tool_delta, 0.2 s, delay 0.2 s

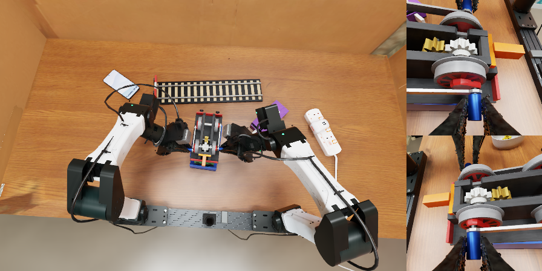R 76 739 195, -79 61 -1, 13 18 98, 11. L -51 757 201, 76 61 -23, -14 -18 -97, 11. Camera 901, 1 95 31, 100 -1 0

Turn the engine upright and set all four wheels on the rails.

R501501499500500499521 L502499500500501500546
